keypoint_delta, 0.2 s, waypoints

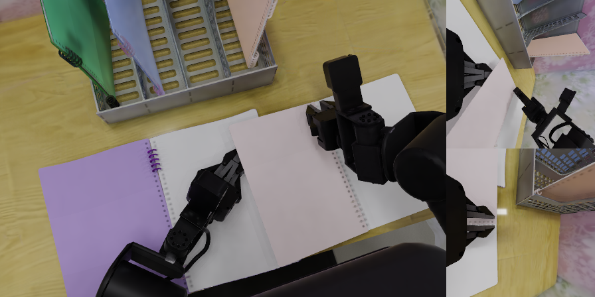R 179 812 241, -18 84 52, 95 0 33, 17. L 31 811 156, 50 38 78, 84 0 -54, 0. Camera 839, 0 98 21, 100 0 0

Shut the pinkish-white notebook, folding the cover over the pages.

R501481498495501498506501502 L508491503501499500501499500
